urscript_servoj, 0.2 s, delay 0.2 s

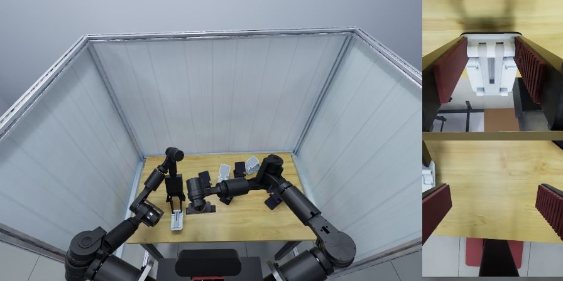R joints 0 93 31 -84 62 109 98, 299 45 179, 30 2 -95, 6 -100 0, 79. L joints 22 100 -91 -50 -39 133 -53, 359 196 59, -57 -3 -82, 3 -100 2, 43. Camera -126 -11 1244, 65 0 -76, -2 -100 -1
servoj([-0.0028, 1.6290, 0.5494, -1.4735, 1.0864, 1.9060, 1.7175]) # right
rq_move(21) # right
servoj([0.3918, 1.7449, -1.5889, -0.8697, -0.6894, 2.3157, -0.9270]) # left
rq_move(126) # left

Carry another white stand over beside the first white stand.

servoj([-0.0080, 1.6345, 0.5441, -1.4704, 1.0827, 1.8996, 1.7150]) # right
rq_move(17) # right
servoj([0.4964, 1.7233, -1.8234, -0.9498, -0.3519, 2.4278, -0.6452]) # left
rq_move(160) # left
